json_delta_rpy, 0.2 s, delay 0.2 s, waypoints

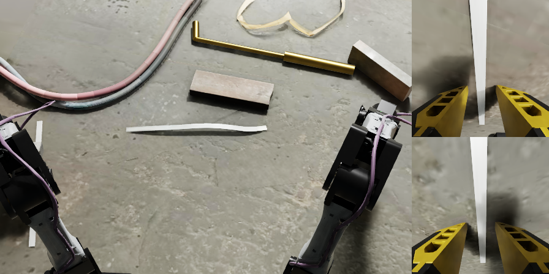R 294 -376 12, -3 2 -100, -42 -91 0, 46. L 231 394 13, -3 -2 -100, 14 -99 1, 46. Camera -331 -41 1246, 51 2 -86, 4 -100 0

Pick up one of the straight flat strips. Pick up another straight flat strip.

{"right": {"position": {"x": 3.0, "y": -1.3, "z": -2.4}, "rotation": {"roll": -0.3, "pitch": -1.1, "yaw": 0.0}, "grip": 0.25}, "left": {"position": {"x": 3.6, "y": 2.3, "z": -2.7}, "rotation": {"roll": 0.7, "pitch": -1.5, "yaw": -0.2}, "grip": 0.25}}
